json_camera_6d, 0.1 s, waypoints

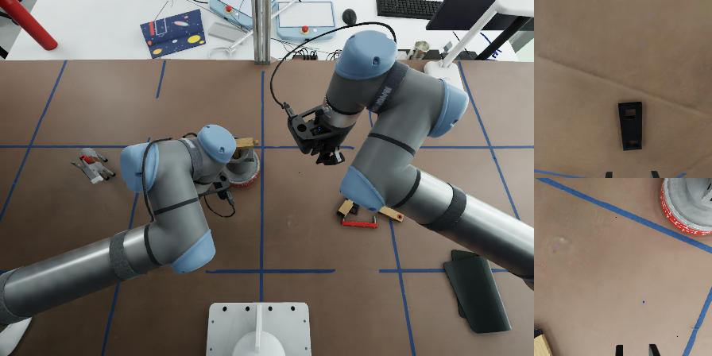R 139 -60 617, -4 40 92, -40 -85 35, 26. L -265 105 628, -54 57 62, 45 82 -36, 36. Camera 696, 1 -35 -94
{"right": {"position": [0.139, -0.060, 0.617], "rotation": [-0.917, 0.352, -0.188, -0.397, -0.848, 0.352], "gripper": 0.026}, "left": {"position": [-0.265, 0.105, 0.628], "rotation": [0.708, -0.084, 0.701, 0.450, 0.819, -0.356], "gripper": 0.036}}

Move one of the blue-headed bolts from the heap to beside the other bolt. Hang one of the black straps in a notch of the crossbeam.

{"right": {"position": [0.247, -0.018, 0.636], "rotation": [-0.847, 0.472, -0.244, -0.530, -0.788, 0.315], "gripper": 0.026}, "left": {"position": [-0.260, 0.110, 0.632], "rotation": [0.655, -0.136, 0.744, 0.507, 0.809, -0.298], "gripper": 0.036}}
